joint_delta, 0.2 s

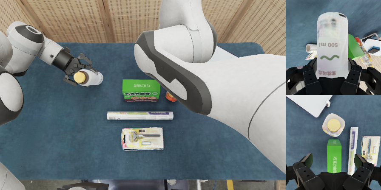R joints 24 0 -4 -124 0 124 61, 503 -65 257, 0 0 -100, -100 -7 0, 85. L joints 18 31 1 -107 -42 92 -47, 507 245 140, -29 -79 -53, 73 -54 41, 59. Camera 144 -4 855, 39 2 -92, 7 -100 1

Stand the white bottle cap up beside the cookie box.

R500500500500501500500500 L466529502509471433275460
